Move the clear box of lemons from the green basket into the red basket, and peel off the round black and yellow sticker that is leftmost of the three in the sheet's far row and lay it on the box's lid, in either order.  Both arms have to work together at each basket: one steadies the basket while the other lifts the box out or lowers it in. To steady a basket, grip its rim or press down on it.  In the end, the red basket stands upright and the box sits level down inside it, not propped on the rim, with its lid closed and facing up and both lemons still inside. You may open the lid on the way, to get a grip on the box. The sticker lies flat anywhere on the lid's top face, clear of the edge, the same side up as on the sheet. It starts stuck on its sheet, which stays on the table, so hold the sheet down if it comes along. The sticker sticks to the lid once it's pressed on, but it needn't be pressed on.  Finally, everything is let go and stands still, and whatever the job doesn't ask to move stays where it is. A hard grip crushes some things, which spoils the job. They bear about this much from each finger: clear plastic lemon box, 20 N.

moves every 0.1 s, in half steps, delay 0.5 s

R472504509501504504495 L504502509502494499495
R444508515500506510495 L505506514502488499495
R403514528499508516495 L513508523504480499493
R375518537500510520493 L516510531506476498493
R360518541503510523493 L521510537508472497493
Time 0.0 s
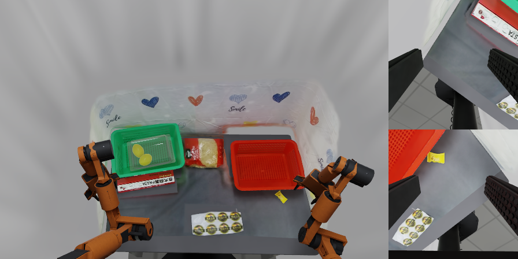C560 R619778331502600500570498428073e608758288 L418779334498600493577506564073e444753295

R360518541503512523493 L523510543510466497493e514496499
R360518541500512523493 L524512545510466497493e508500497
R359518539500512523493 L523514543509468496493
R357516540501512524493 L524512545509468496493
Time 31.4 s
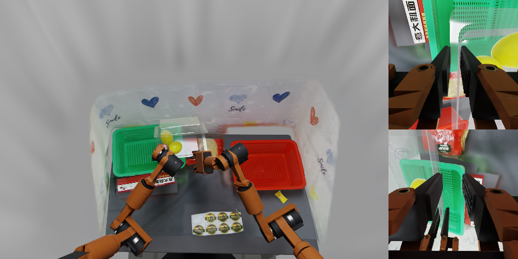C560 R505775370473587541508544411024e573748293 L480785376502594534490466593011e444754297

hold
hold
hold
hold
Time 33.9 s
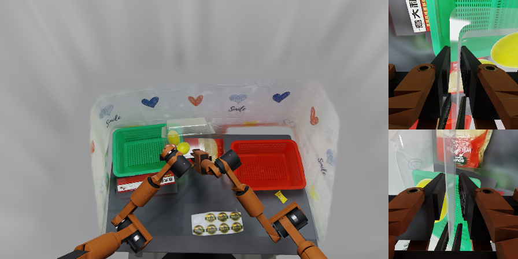C560 R506786379478582553506556417014e579751293 L486785376502594534491466594011e445752299

R500500500500500500495 L500494497500502500526
R500500500500500500495 L499488496500502500526
R500500500500500500495 L500464487500500500519e482484526
R500500500500500500507 L499442478e483476533
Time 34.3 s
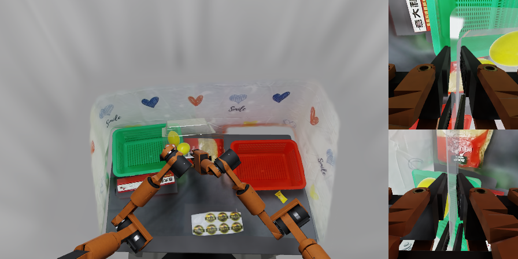C560 R506786380478582554507556417010e581750295 L486785376502594534491467594011e445752299

R516500498 L517456472506518498500
R532500493e533506507 L540482467511532494500
R553500490499502498500e549510505 L559510458514546489500
R569500488 L571526454518556487500e430540468
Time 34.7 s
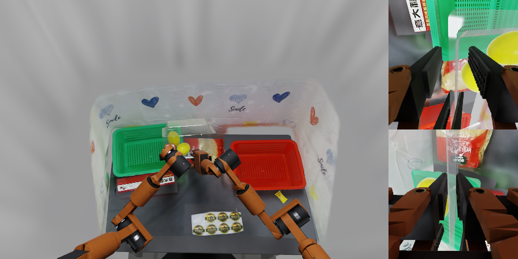C560 R506786379479582553507556417009e582750295 L486783375502594534490466594034e444751300

R576498488497502500500 L574532452518560487500e425538464
R579500485494502499500 L573532454518560487500
R582500486 L575532456518558484500
R582500486497502500500 L573534457518558487500
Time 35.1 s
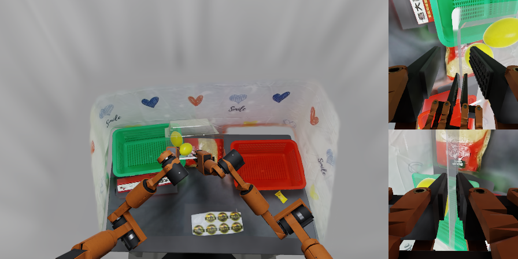C560 R510786378479582553507555417010e586751295 L492775369511592539505461592035e439751301

R582502486e546520478 L574538462518558487500e467522463
R579500485497502500500e542518476 L575538466518560484500e476518468
R579500485496502501500 L575540466516558485500
R580500487496502501500 L573540470516556485500
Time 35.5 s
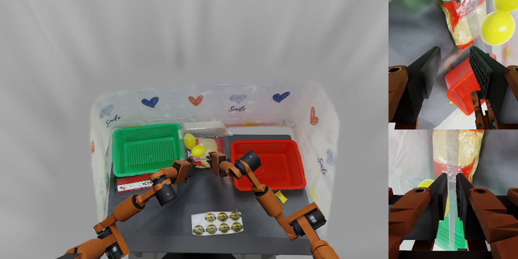C560 R526785376480583552506554416010e597754294 L509781360539583540538446575035e426759293

R575500486 L571540474516556485500
R569500488496502498500 L569538475516554485500e515484529
R551500491e522506486 L551526484512540489500e531492517
R534500495e512506486 L538514487505526494500
